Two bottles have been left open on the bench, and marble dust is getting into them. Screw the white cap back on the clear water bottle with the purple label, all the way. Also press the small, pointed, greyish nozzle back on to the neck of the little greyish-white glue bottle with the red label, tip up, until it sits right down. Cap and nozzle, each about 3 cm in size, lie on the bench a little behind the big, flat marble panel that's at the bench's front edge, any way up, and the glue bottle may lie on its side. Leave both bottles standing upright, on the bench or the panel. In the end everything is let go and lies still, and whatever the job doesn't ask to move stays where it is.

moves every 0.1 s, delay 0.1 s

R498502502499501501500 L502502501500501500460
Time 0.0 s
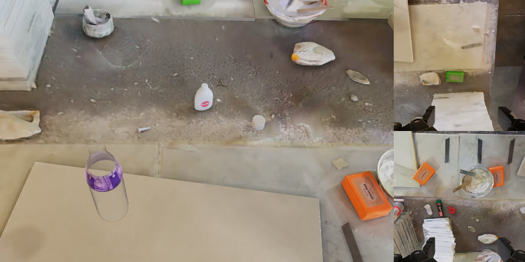C551 R633584346499587549400501497087 L357587344500588547400499502087

R496504503 L505503503499501500460
R483513512494504504500 L518513509498505502460
R472521520490507506500 L531521516496509503490
R456534532484512510500 L549534525494514504466
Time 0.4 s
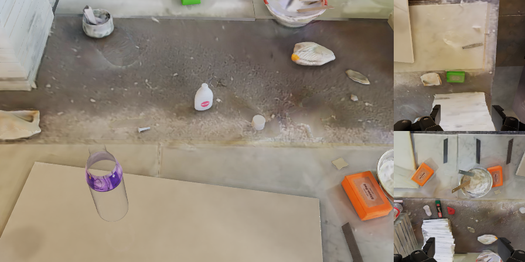C551 R631586348498588547400498499087 L359588345501589546400498505059

R443543541480515512500 L563543532492517505480
R433550548477518514500 L574551537490520506493
R426555552475520515500 L581555540490522507493
R422557554474521516500 L584558542489523507500
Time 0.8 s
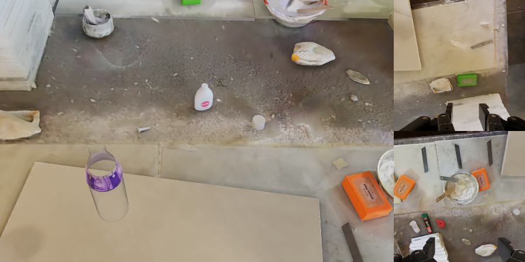C551 R618596358492594532402488513087 L374599353503592539402495519039

R420559555473521516500 L586559543489524507500
R420559555473521516500 L586560543489524507500
R419560555472521517500 L587559543489524507500
R419560555472521517500 L587559543489524507500
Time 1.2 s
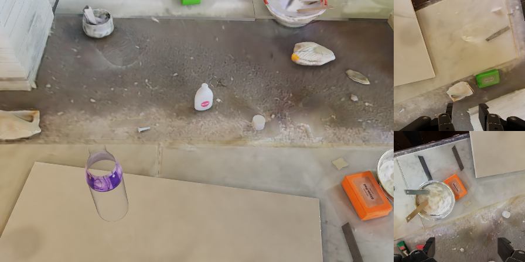C551 R599610372482598513408479533087 L395613363504595530408492539039

R419560556472521517500 L587559543489524507500
R419560556472521517500 L587559543489524507500
R419559556472521517500 L587559543489524507500
R419559556472521517500 L587559543489524507500
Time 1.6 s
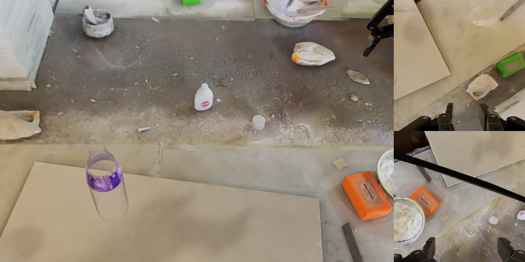C551 R580625386468595495419476554087 L416627372503598520418491557039

R419559556472521517500 L587560543489524507500
R419559556473521517500 L587560543489524507500
R420559556473521517500 L587560543489524507500
R420559556473521517500 L586560543489524507500
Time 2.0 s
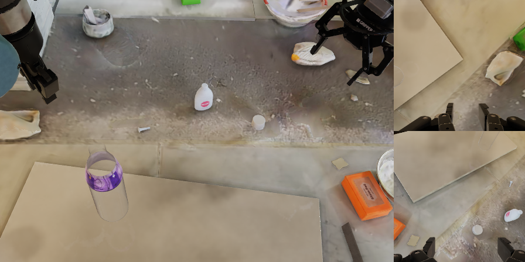C551 R559640401450584480436480574087 L440643384499599510434492575039

R420559556472521518500 L586560543489524507500
R420558556472520518500 L585560543489524507500
R420558556472520517500 L584561542489524507500
R425557549475518515500 L573561537490521506500
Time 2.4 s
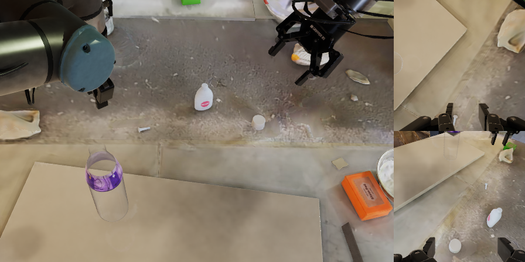C551 R542652414436572473450488586087 L458655393495600503448495585039

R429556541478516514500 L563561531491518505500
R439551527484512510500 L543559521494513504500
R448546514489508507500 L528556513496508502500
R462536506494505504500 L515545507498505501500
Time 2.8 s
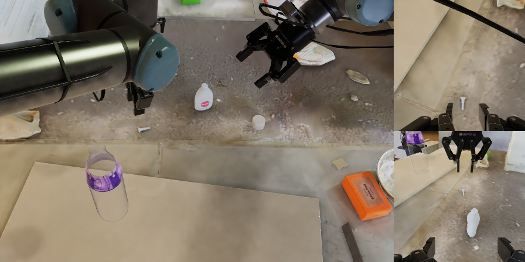C551 R526665423425560471462498593087 L472669399491600497461499592039

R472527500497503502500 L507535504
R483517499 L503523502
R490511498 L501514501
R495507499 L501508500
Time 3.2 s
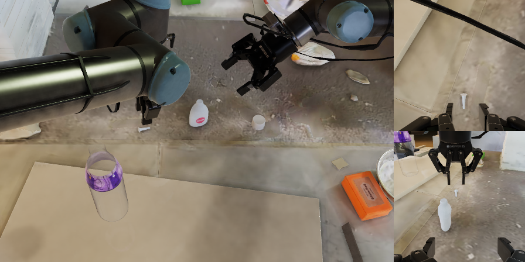C551 R520671424423558471465500594087 L473677400491600496463500593039

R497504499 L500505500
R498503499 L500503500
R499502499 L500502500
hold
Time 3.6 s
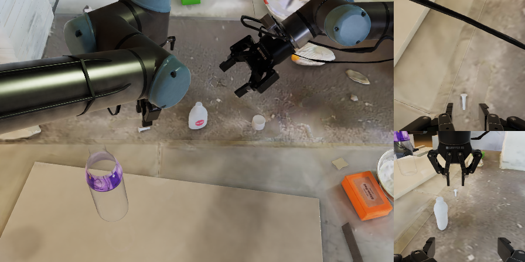C551 R520672423423557471465500594087 L474678400491599496463500593039

hold
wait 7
R499500497 L500502499500499500481
R497500493 L500505499500499500481
R492502478500498500500 L499515499500498500481
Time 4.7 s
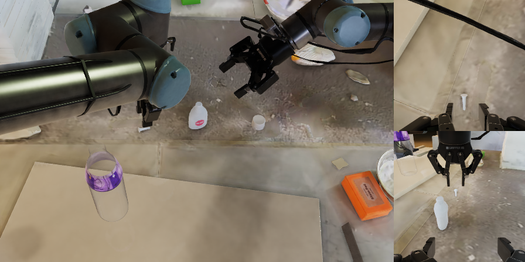C551 R519673422423557471465500594087 L474678400491600496463500593033

R487502465 L498524498500497501490
R481504456500497500462 L498527498500498501494
R477507451500497500462 L498526498
R472513457500498500462 L498521499
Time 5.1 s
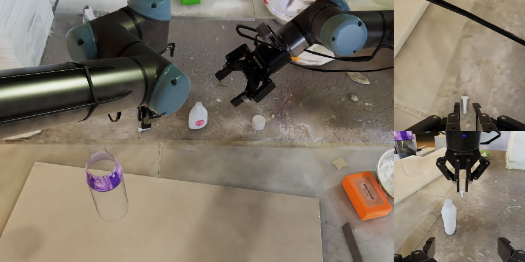C551 R516674415424557469463501593087 L473683400490599496461500592020

R467518464 L498515499
R466521472501499500471 L499510499
R466522478501499500487 L499506499
R472519484 L499503500
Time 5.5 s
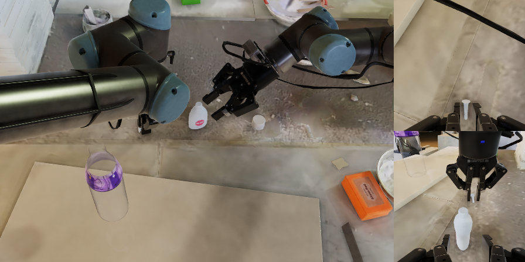C551 R507679406424557469462500592049 L473687400490599496461500592020

R477517488 L499502500
R484512492
R489508495
R493505497
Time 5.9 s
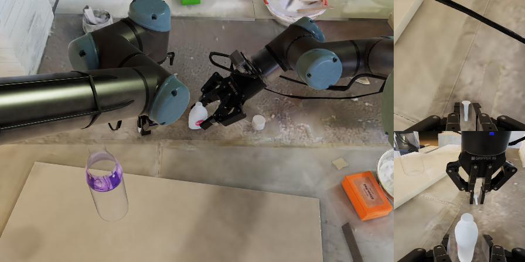C551 R503682404425558468461500592050 L473687400490599496461500592020

R496503498
R498502499
hold
hold
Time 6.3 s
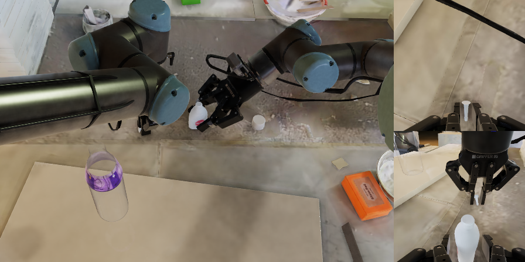C551 R502683403425558468461500592050 L473687400490599496461500592020

hold
hold
R500499500500500500460 L500500500499500500479
R500499500500500500460 L500500500499500500479
R500500500500500500460 L500500500499500500479
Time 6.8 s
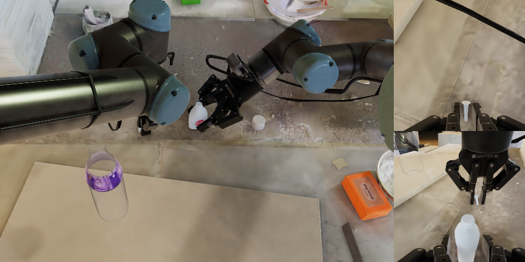C551 R502683403425558468461500592050 L473687400490599496461500592020

hold
R500500500500500500460 L500500500500500500489
R500500500500500500472 L500500500500500500489
R500499500500500500473 L500499500500500500489
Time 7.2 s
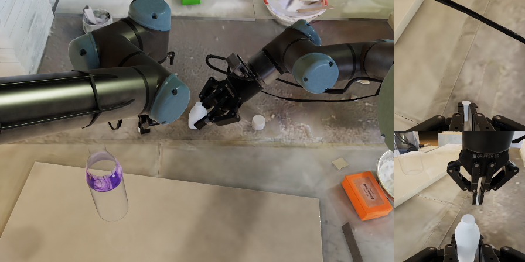C551 R502683403425558468461500592027 L473687400490599496461500592011

R500497500500500500473 L500497500
R500492500 L501487500501500498490
R500486500 L501477500501500497490
R498477500500500501490 L504460503503502488490
R496469501500499502490 L507446506505504480490
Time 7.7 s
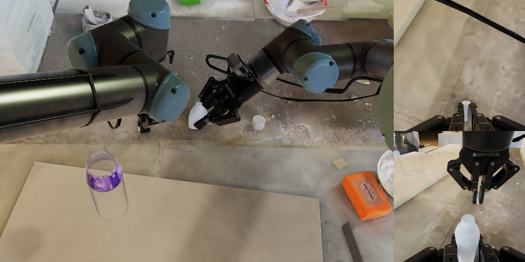C551 R502681403425557468461501592027 L473683400493600496461501592011

R487462503500497506490 L511433510508506468490
R478458504500494510490 L515424513511508458490
R467455506500491515490 L517417514513510450490
R458453507500489519490 L518413515515511446490
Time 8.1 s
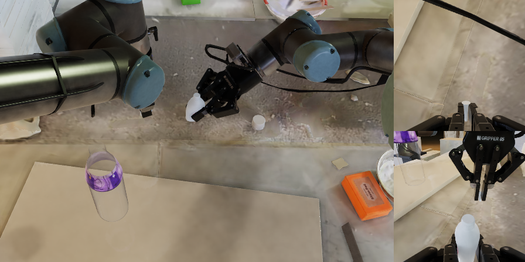C551 R498673404423553466459498591027 L476669402519598501466505594011

R452455507499487521490 L518410515516512444490
R448454507499487523490 L517408515517512443490
R450456507500487522490 L517408515517512443490
R452458507500488522490 L516409514516512443490
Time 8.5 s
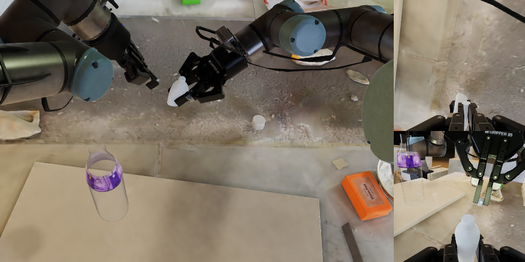C551 R487662406419539457450491586027 L481649406562578508478508597011

R462467506500490517490 L515423512515511449490
R471474504500493513490 L514439509512510455490
R481483502500495509490 L513465506509507467490
R489490501500497505490 L514487503507505477490
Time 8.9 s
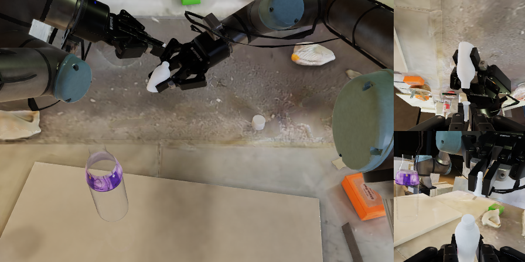C551 R478655407418528450445483582027 L486631410589544508489504599011

R494494501500499503490 L511501501504503486490
R497497501 L510508500502502492490
R499498500 L506507500501501496490
L504505500
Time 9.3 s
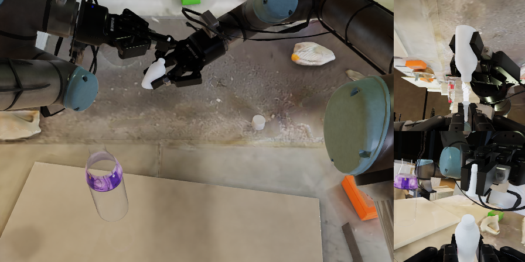C551 R476654407417526450445482581027 L488632410594534507492503600011

L503502499
L502500499
hold
R500498501
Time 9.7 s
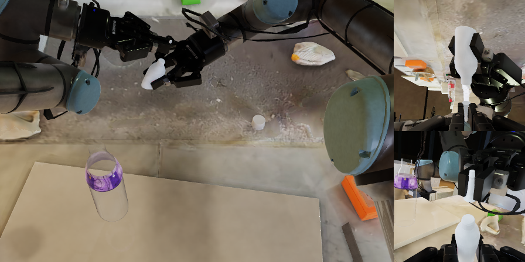C551 R476654407417525450445482581027 L489633410594533507492502600011

R500497501
R500498501
R500498501 L499501500
R500498501 L498503499
L496507499
L495511499
L495510499
L494511500
L494512500
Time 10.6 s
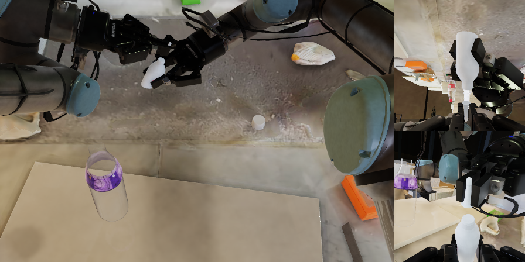C551 R476654407417525450445482581027 L488634410594533507492502600011

L495512499
L495513499
L495514499
L496511499
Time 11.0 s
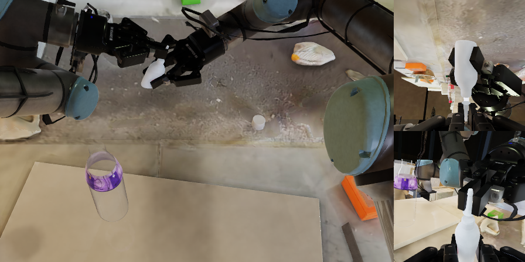C551 R476653407417525450445482581027 L487637410594533507492502600011

L495512499
L494514498
L495513499
L495513499
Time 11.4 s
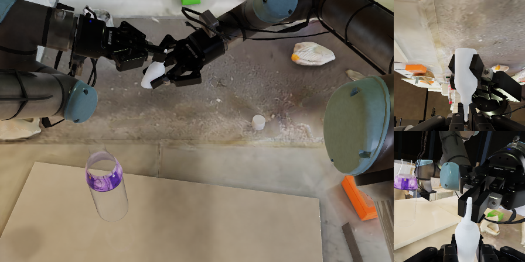C551 R476653407418526449445482581027 L486638410594532507492502600011

L494515499
L500500500500500500490
L500500500
hold
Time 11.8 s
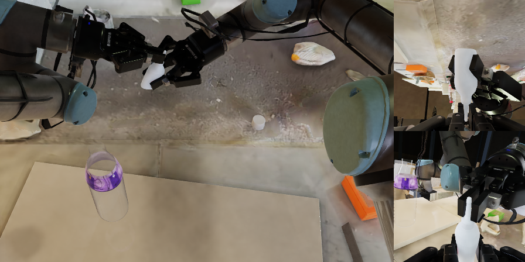C551 R476654407418526449444482581027 L486639409595532507492501600011

hold
L500500500500500500523
L500500500500500500523
L500499500500500500523
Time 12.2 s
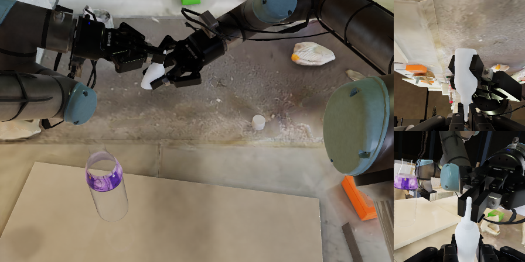C551 R476654407418526449444482581027 L486639409595532507492501600011

L500499500500500500523
L499499500500500500514
L498498500
L491494499
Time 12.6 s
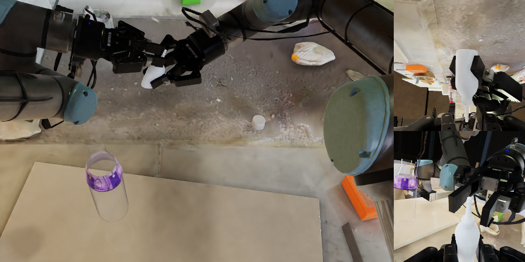C551 R476653407417525450445482581027 L485638409595532507492501600033

L484489498
L480484491501501507540
L479481484503501513540
R503503499500500498490 L491487470505503526540
R505505499500501497490 L504493459507504537540
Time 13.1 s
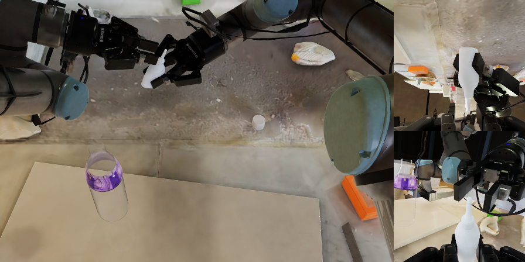C551 R476653407417525450445482581027 L481635407592538507493499600047

R515514497500504493490 L518502448509506546540
R524522496500506489490 L526508441510507553526
R535532495501509484490 L530512436511508557514
R543539493501512480490 L532513434512509559514
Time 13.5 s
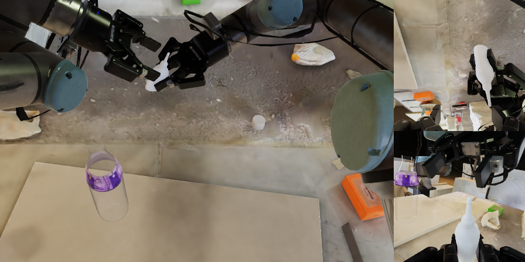C551 R481658407418532453447486584027 L488637393567573508500489599086

R549544492501513477490 L531511434512509560500
R552546492501514476490 L530510434513509560500
R550546492501514477490 L521508434513509560500
R547546493501513478490 L512507435513509560500
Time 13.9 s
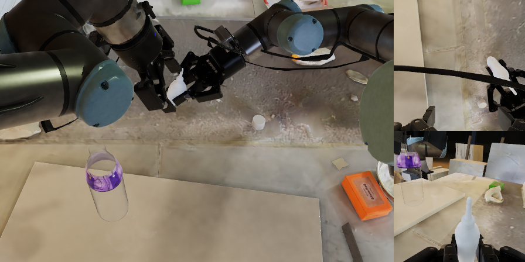C551 R493669405421548462455495589027 L495640377525596513515483597087

R536542495501510483490 L498505435513508560500
R527539496501508488490 L487506435513508560500
R517533498501505492490 L479506435513509560500
R510528499501503496490 L474505436513509560500
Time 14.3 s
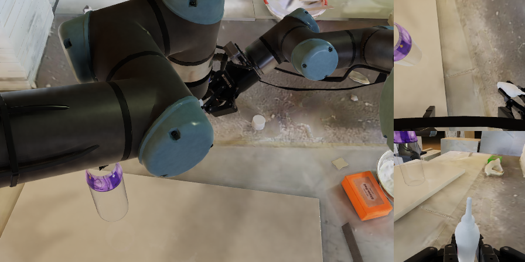C551 R500678403424557468461500592027 L494643363483596522528483595087

R505522500 L472504436513509560500
R502518500 L471504436513509560500
R501514499 L471504440512508557500
R501511499 L470505444512508554500
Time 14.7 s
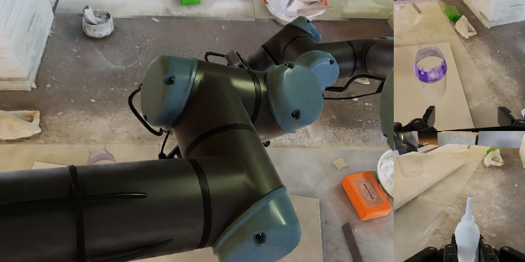C551 R501682403425558469462499592027 L486645347442574534541490591087

R501507499 L470508459509507544500
R500506499 L470511471507506534500
R500504500 L475511485505504523500
R500504500 L479511494503502514500
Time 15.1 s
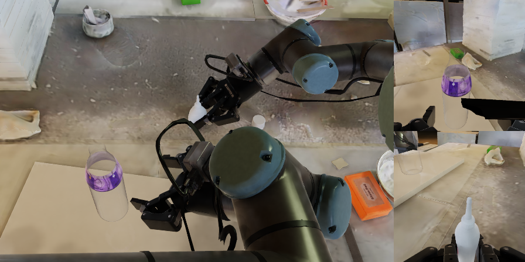C551 R501683403425558469462499592027 L479647338423547543548499588087

R500503500 L486508499502501508500
R500503500 L491505501501501504500
R500503500 L495503501
R500503500 L497501501
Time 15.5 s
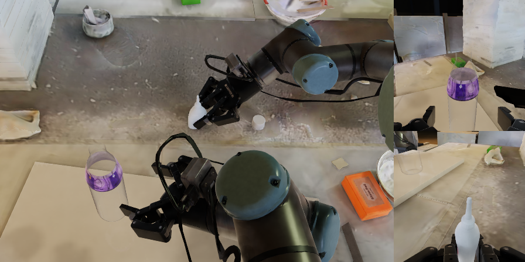C551 R501683403425558469462499592027 L476649337420541544549500587087

R500503499 L498500500
R500503499
R500503499
R500503499
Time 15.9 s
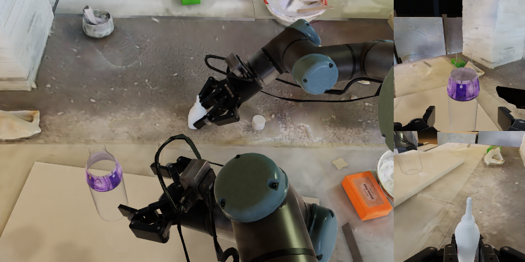C551 R501683403425558469462499592027 L476649337420540545549500587087

R500503499
R500503499
R500503499
R500503500
R500503500
R500503499
R500502500499500499530
R501502500499500499530
R501502500499500499530
R501502500500499499530
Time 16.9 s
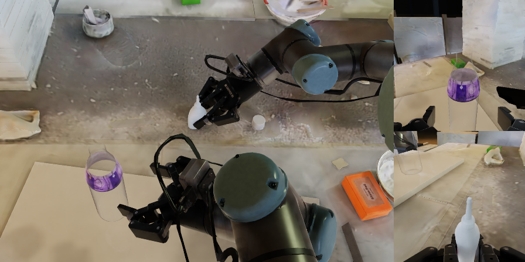C551 R501683403425559469462500593036 L476648337420540545549500587087

R502501500500499500529
R502498501500500500513
R509491504
R516485508
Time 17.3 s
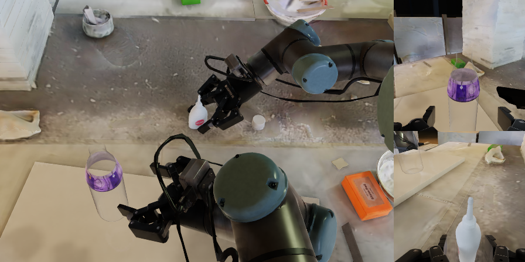C551 R502684403425559469462501592057 L476648337420540545549500587087

R530472512502499497500
R541461516504498495500
R551458514510494485500
R556458511516491477500
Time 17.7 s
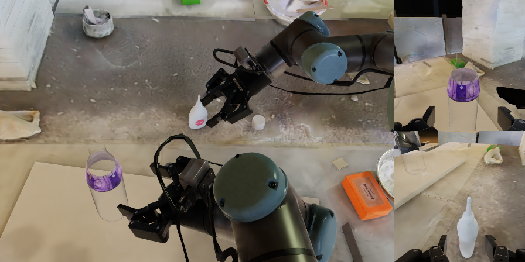C551 R509677406427561469461500592057 L476648337420540545549500587087

R559464506522487467500
R560469502527485459500
R560473499530483455500
R559474498532482452500
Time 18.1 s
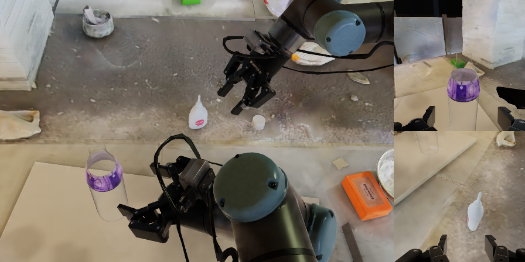C551 R523670406452584475450497587057 L476648337420540545549500587087

R554483498530484455500
R548489498527485459500
R536503499520489470500
R525515500514492479500
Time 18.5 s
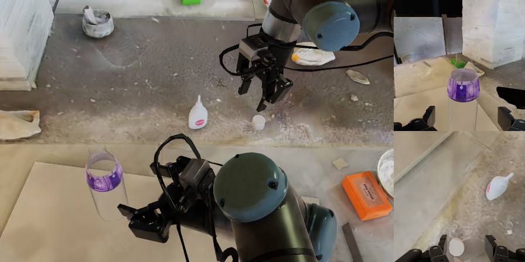C551 R537668405491599494437499578057 L476648337420540545549500587087

R515519500509495488500
R508520500505497493500
R503515500503498497500
R501510500
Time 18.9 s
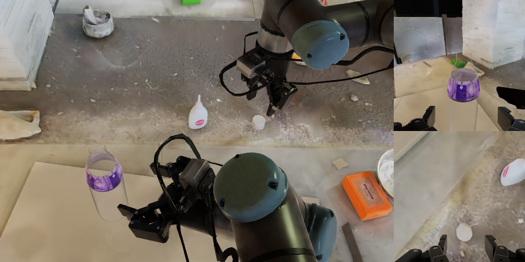C551 R540671405499600499435500576057 L476648337420540545549500587087

R500506500
R499503500
hold
hold
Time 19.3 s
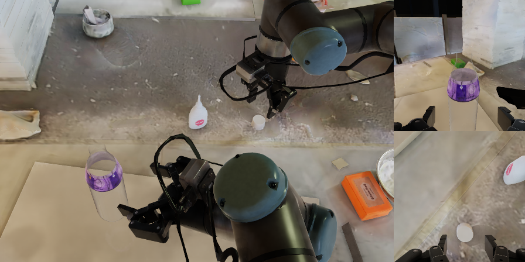C551 R540673405500600500435500576057 L476648337420540545549500587087

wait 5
R501502501500500500493
R501505501500500500493
R502516503500500500493
R503527504
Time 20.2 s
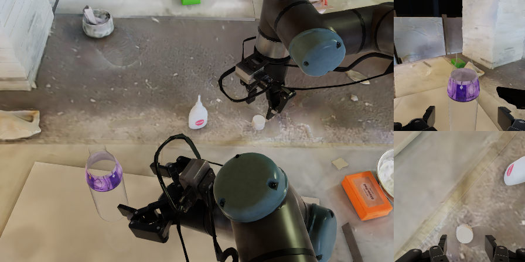C551 R540674405500600500434500575054 L476648337420540545549500587087

R503534503
R503538502
R502533501
R502528500
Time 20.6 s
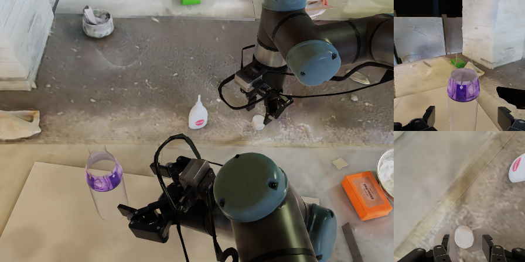C551 R540682406500600500434500575050 L476648337420540545549500587087

R502520500
R502515500
R501509500
R501506500
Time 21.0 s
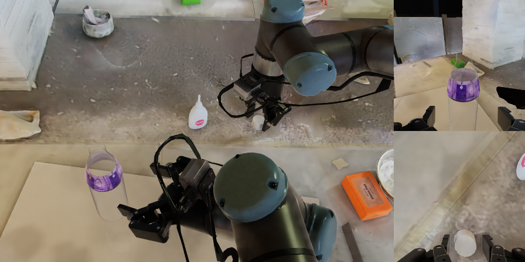C551 R540686406500600500434500575050 L476648337420540545549500587087

R501504500500501500460
R501502500500501500460
R501502500500501500460
hold
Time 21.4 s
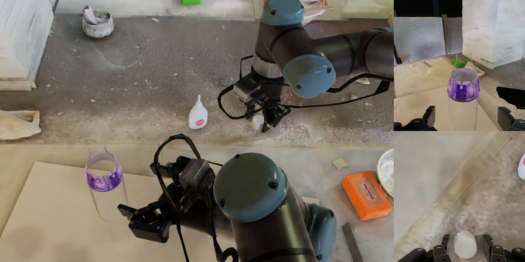C551 R540687406500600500435500576038 L476648337420540545549500587087

R501501500500500500460
R501501500500500500466
R501499500500500500466
R501497500500500499466
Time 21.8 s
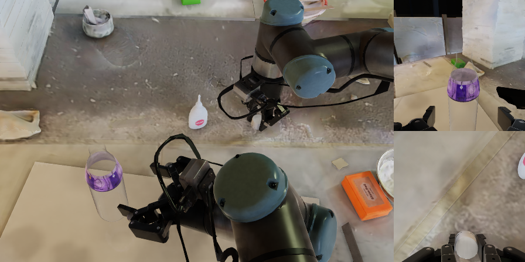C551 R540687406500600500435500576034 L476648337420540545549500587087

R501485498
R500474497
R493457488500499500490
R487445479500497500490
